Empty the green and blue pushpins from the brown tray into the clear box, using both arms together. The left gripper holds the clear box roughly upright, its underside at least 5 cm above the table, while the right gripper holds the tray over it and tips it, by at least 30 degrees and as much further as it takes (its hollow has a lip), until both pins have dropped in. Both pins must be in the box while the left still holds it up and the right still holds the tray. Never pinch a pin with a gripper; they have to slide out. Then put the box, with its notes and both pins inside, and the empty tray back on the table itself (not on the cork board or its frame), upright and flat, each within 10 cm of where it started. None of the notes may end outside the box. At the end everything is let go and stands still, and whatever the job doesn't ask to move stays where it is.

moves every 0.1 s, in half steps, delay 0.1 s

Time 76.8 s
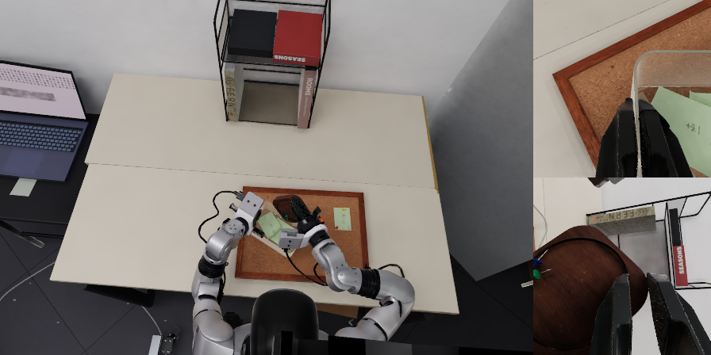C563 R523715346451512586505402517013e584716289 L504747353542563565584499446002e469736296

R488502467543490483490
R492500477529494488490
R497502480525498490490
R497500480525500492490
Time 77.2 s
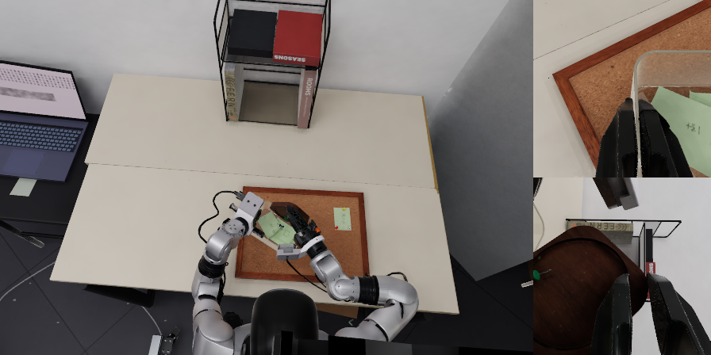C563 R521715341446500584496400498013e586717288 L504747353542563565584499446002e469736296

R497500482525500492490
R497502484520500493490
R499502486518500495490
R499502486520502495490e498522494
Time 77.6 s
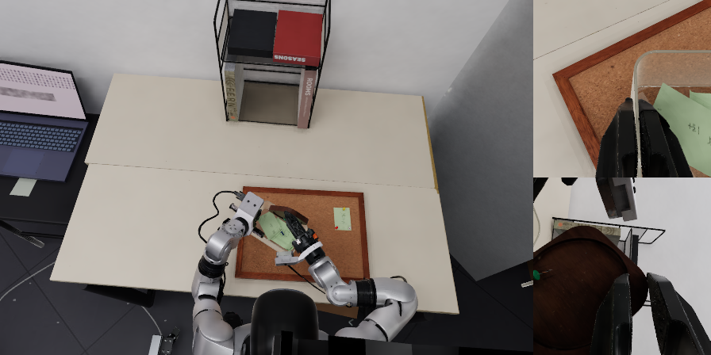C563 R520715338445492583491402485013e585718288 L504747353542563565584499446002e469736296

R497502484520502495490e496524494
R499502488518504495490
R504500494512502497490
R504502498506502500490
